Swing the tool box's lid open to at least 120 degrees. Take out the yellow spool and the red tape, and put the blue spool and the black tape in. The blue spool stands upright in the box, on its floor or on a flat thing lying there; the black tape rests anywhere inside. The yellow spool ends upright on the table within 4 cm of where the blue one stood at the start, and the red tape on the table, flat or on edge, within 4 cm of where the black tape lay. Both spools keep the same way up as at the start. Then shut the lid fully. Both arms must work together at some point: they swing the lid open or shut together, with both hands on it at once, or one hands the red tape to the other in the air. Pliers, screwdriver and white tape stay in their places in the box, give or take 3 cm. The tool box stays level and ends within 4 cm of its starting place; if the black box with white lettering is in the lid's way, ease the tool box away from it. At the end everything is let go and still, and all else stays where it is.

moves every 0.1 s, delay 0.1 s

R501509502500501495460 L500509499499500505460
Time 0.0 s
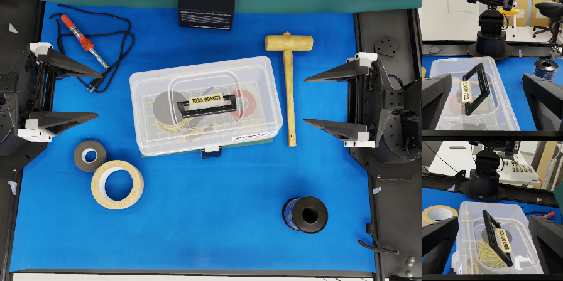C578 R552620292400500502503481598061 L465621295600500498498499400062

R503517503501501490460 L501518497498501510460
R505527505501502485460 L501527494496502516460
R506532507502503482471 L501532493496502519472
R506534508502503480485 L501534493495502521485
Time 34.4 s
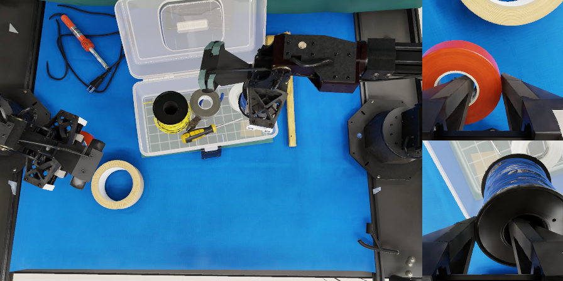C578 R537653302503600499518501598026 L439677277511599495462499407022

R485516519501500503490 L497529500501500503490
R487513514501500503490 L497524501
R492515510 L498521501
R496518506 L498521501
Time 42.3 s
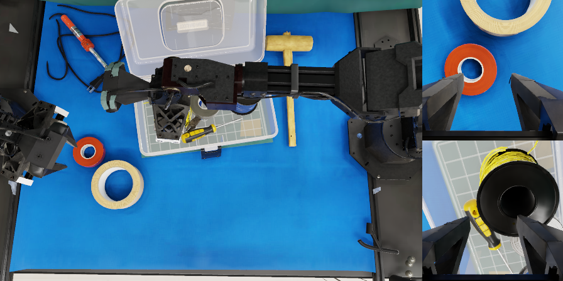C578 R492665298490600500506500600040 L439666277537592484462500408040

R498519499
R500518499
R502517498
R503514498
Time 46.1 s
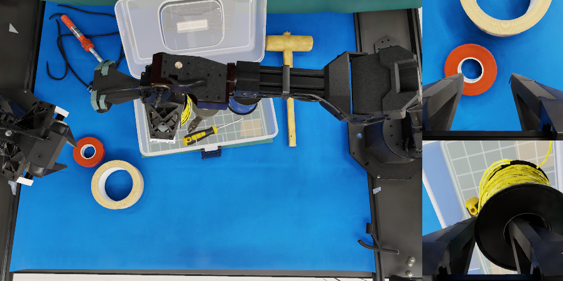C578 R491660297495600500504501600025 L439666277537592484462500408040

R521467481500492505490
R524476481500492505490
R524481483500492505490
R526482483500491504490
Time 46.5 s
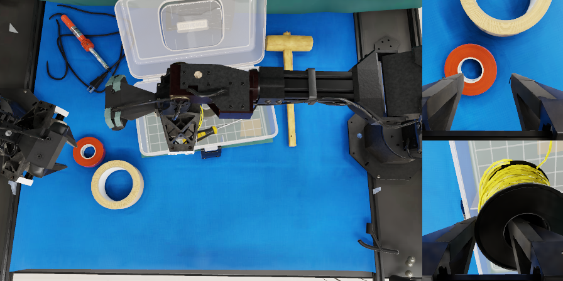C578 R499655290495600499494501600025 L439666277537592484462500408040

R528483481500490504490
R531484479500490504490
R532485477500489505490
R533486476500489504490
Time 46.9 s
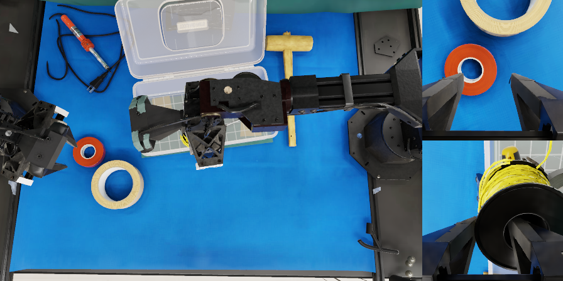C578 R510654283495600498482501598025 L439666277537592484462500408040

R533487476500489504490
R525488483500492504490
R525489483499492503490
R528490482499491503490
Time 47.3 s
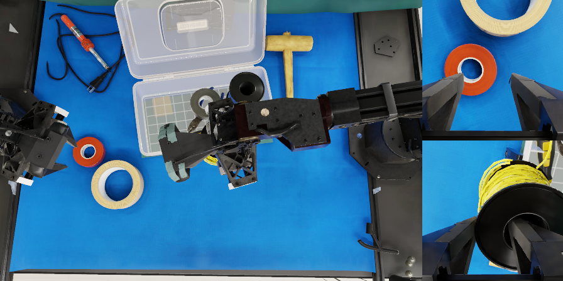C578 R521653275494600497470501595025 L439666277537592484462500408040

R526490482499491503490
R528492479500490503490
R530492477500490503490
R531493479500490503490
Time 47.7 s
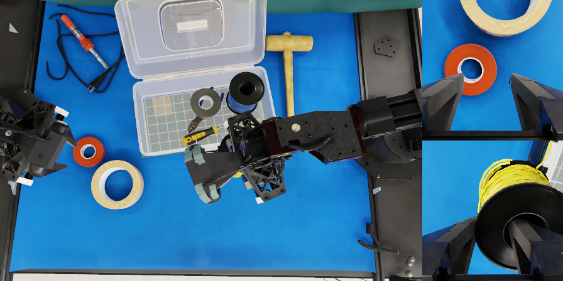C578 R531652269494600496460501592025 L439666277537592484462500408040

R531493478499490503490
R531494479499489503490
R532495478500489502490
R522495484499492502490
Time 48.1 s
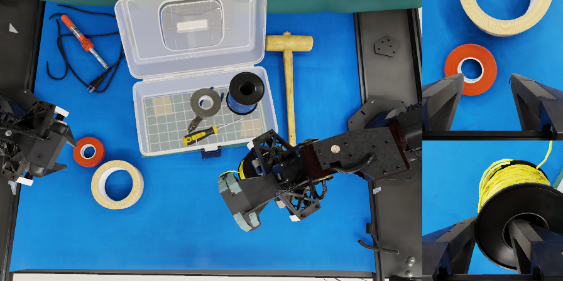C578 R543651261494600495449501586025 L439666277537592484462500408040

R522496484499492502490
R525496483499492502490
R531496479500490502490
R521496483500493501490
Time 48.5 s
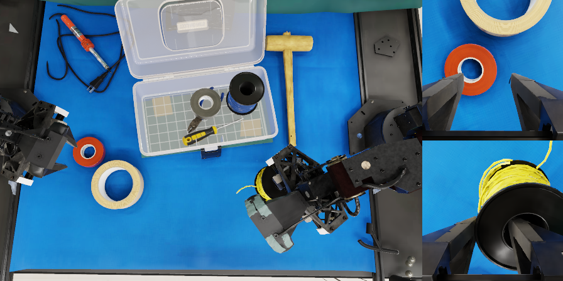C578 R552651255494600494440501580025 L439666277537592484462500408040

R521497483500494501490
R525497484500495501490
R525497483500494501490
R528499479499495501490
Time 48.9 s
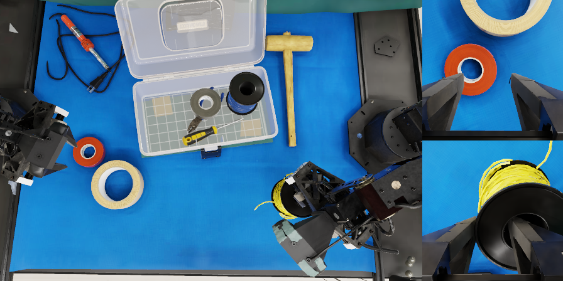C578 R561651248494600494433501574025 L439666277537592484462500408040

R529501478
R520501485
R514512488
R509524491
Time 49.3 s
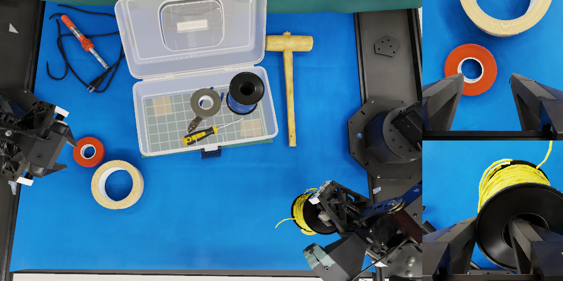C578 R571652241495600493430502571025 L439666277537592484462500408040

R505535494
R502538496
R498529499
R497525500
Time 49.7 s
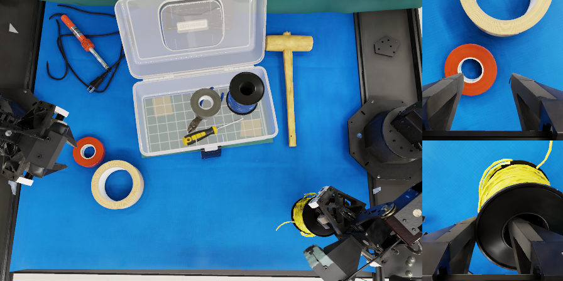C578 R573662240494600492430501571025 L439666277537592484462500408040

R497524499
R498523499
R498520500
R498513500
